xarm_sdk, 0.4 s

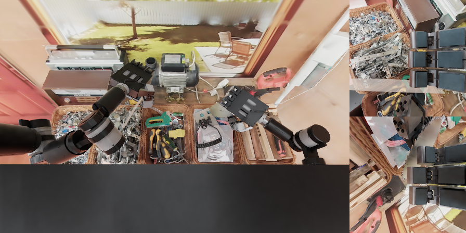R 426 -260 169, 39 -16 -91, -91 -24 -35, 0, tips -111 -74 123, -86 -79 99, -55 -88 105, -34 -108 100. L 415 133 271, -27 26 -93, 93 34 -17, 0, tips -113 77 120, -78 72 104, -55 89 106, -34 108 99. Base. Head 0 63. Camera 42 0 864, 45 -1 -89, 0 -100 1
right.set_servo_cartesian([425.9, -259.8, 168.9, -159.2, -14.0, -80.4])
right.set_gripper_position(0)
right.move_thumb(-110.9, -74.4, 122.8)
right.move_index(-86.1, -79.3, 98.9)
right.move_middle(-54.6, -87.7, 104.8)
right.move_ring(-34.2, -107.5, 100.0)
left.set_servo_cartesian([415.5, 133.0, 271.4, -169.4, -19.4, 106.5])
left.set_gripper_position(0)
left.move_thumb(-112.8, 77.1, 120.3)
left.move_index(-78.4, 72.2, 104.4)
left.move_middle(-55.0, 89.3, 105.5)
left.move_ring(-34.2, 108.5, 99.5)
base.move(0.0, 0.0, 0.0)
head.move(0.0, 63.1)

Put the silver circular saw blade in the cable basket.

right.set_servo_cartesian([424.2, -260.3, 164.0, -159.3, -14.1, -80.3])
right.move_thumb(-110.8, -73.8, 123.5)
right.move_index(-86.1, -79.3, 99.1)
right.move_middle(-54.7, -87.8, 104.9)
right.move_ring(-33.9, -107.1, 99.7)
left.set_servo_cartesian([412.7, 131.7, 261.9, -171.1, -20.3, 107.9])
left.move_thumb(-113.2, 76.7, 120.6)
left.move_index(-78.4, 72.2, 104.1)
left.move_middle(-54.8, 89.1, 105.4)
left.move_ring(-34.0, 108.2, 99.2)
base.move(-0.2, 0.2, 0.0)
